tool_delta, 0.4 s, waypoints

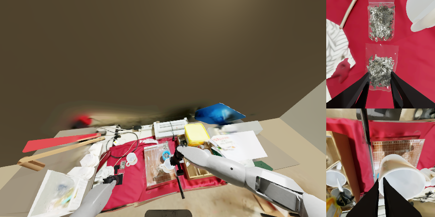R 86 835 271, -14 99 -3, -97 -14 -18, 9. L -373 1010 208, -4 94 33, 99 0 11, 41. Base. Camera 1031, 0 67 74, 100 0 0

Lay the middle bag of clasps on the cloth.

R500507501498501497491 L498499504500499500459 B500500500
